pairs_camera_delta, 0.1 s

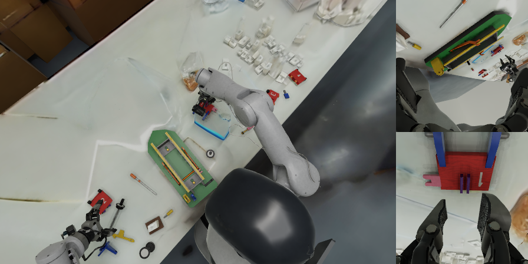R 48 -176 1210, 2 28 96, -85 -50 16, 41. L -372 338 872, 23 -24 94, -29 -94 -17, 119. Camera 1186, 0 -30 -95

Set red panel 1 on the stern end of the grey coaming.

R: position x=+5 y=-6 z=+10 rotation rx=+0.1 ry=+0.6 rz=+1.5 grip=+1 | L: position x=+0 y=+0 z=+0 rotation rx=-0.1 ry=+0.0 rz=+0.0 grip=+1
